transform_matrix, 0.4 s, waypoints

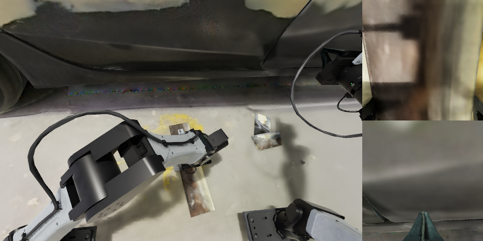R 377 -405 396, 98 -2 -20, -2 -100 -1, 0. L 230 -76 14, 17 3 -99, 16 -99 0, 88. Camera 57 2 670, 47 -8 -88, -8 -100 5
right matrix: 0.203 -0.024 0.979 0.377 -0.013 -1.000 -0.022 -0.405 0.979 -0.008 -0.203 0.396; gripper: 0.000
left matrix: 0.972 0.164 0.166 0.230 0.162 -0.986 0.028 -0.076 0.168 -0.001 -0.986 0.014; gripper: 0.088

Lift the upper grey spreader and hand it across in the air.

right matrix: 0.231 -0.009 0.973 0.371 -0.022 -1.000 -0.004 -0.403 0.973 -0.021 -0.231 0.381
left matrix: 0.973 0.164 0.165 0.229 0.161 -0.986 0.036 -0.073 0.168 -0.009 -0.986 0.007; gripper: 0.084
